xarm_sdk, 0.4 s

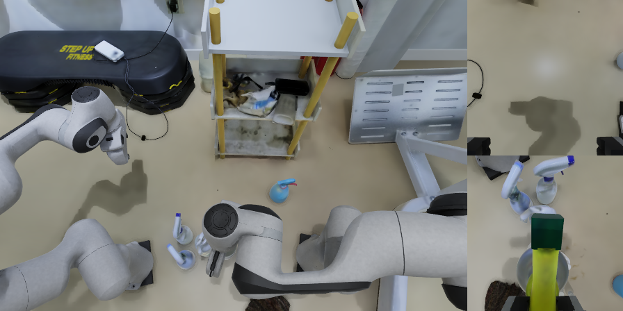R 28 -6 362, 0 0 -100, 94 -33 0, 17. L 381 350 342, 0 0 -100, -98 -21 0, 78. Camera -85 -22 1148, 45 -3 -89, -4 -100 1
right.set_servo_cartesian([28.4, -5.7, 361.8, -180.0, 0.0, 70.5])
right.set_gripper_position(189)
left.set_servo_cartesian([381.0, 349.8, 341.8, 179.8, 0.1, -77.7])
left.set_gripper_position(850)

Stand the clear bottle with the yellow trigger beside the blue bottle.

right.set_servo_cartesian([150.4, -26.4, 360.4, -180.0, 0.0, 91.8])
right.set_gripper_position(0)
left.set_servo_cartesian([381.1, 349.9, 341.7, 179.8, 0.0, -77.7])
